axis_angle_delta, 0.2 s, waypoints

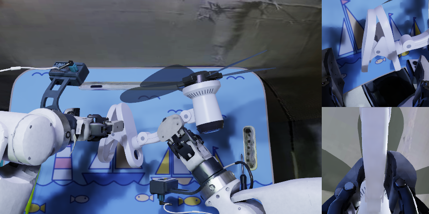R 412 -12 188, 89 45 -3, -19 44 88, 24. L 422 124 216, 27 -48 -83, -33 -86 39, 93. Camera 130 51 1148, 31 -5 -95, -16 -99 0

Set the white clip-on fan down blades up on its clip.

right position: 0.3 -0.7 -0.4; rotation: -0.47 -0.82 0.33 4.7; gripper: 0.0
left position: 0.1 -0.6 -0.4; rotation: 0.05 0.48 -0.88 1.1; gripper: 9.4
